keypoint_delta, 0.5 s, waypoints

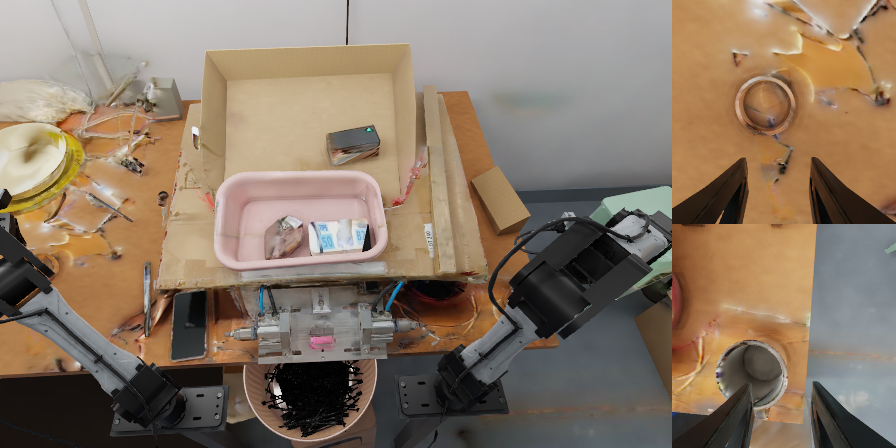R 469 773 416, -11 94 33, 99 7 12, 41. L -699 756 471, -9 97 23, 97 3 22, 43. Camera 910, 0 82 57, 100 0 0

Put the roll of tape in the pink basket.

R500500500504500501495499500 L435558502497497505508501499
